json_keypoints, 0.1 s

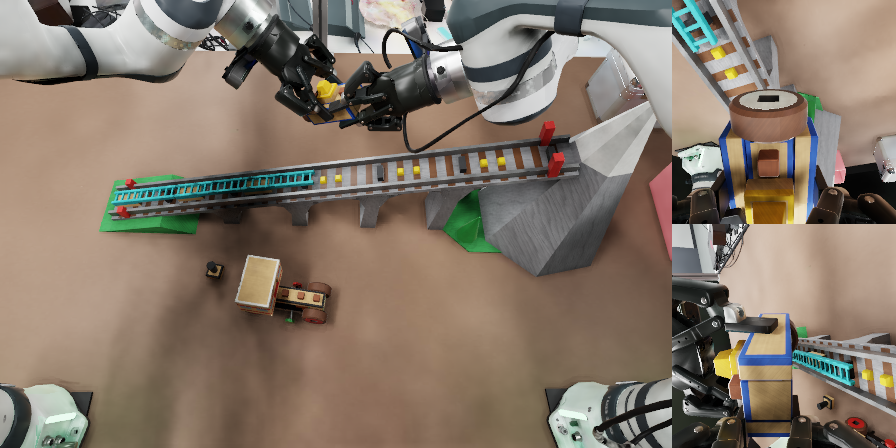R 480 -30 313, 5 83 -55, -15 -54 -83, 32. L 518 -18 302, -22 -71 -67, 93 -35 6, 64. Camera -1 -5 847, 45 -3 -89, 0 -100 3
{"right": {"points": [473.4, -130.1, 379.2, 483.7, -16.1, 334.9, 475.9, -43.9, 291.9]}, "left": {"points": [544.7, 67.7, 382.4, 557.0, -32.3, 304.9, 478.8, -2.8, 299.7]}}

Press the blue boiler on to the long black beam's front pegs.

{"right": {"points": [473.4, -130.2, 379.2, 481.4, -24.6, 321.8, 478.3, -35.5, 304.9]}, "left": {"points": [544.7, 67.7, 382.3, 538.2, -25.2, 303.6, 497.5, -9.9, 300.9]}}
